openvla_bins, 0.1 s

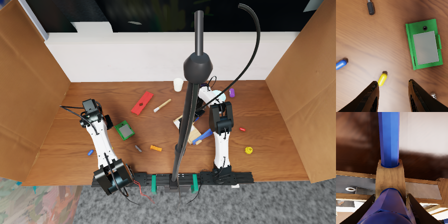R 157 48 1070, -18 74 64, 73 54 -42, 26. L -343 77 879, -20 20 96, 88 -40 26, 27. Camera 995, 1 -55 -84

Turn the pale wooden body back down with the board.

128 128 128 128 128 128 34 128 128 128 128 128 128 77
